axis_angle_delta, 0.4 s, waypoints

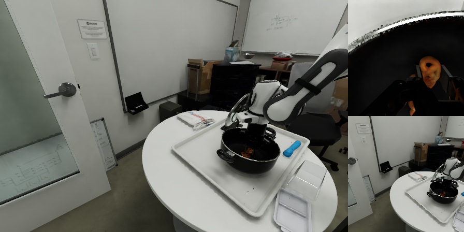R 602 -132 39, -2 2 -100, -100 3 2, 31. Camera 476 533 532, 62 -63 -47, -71 -70 -1

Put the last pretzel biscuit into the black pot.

position: 1.1 -0.2 -0.9; rotation: -0.45 -0.39 0.81 2.2; gripper: 5.7
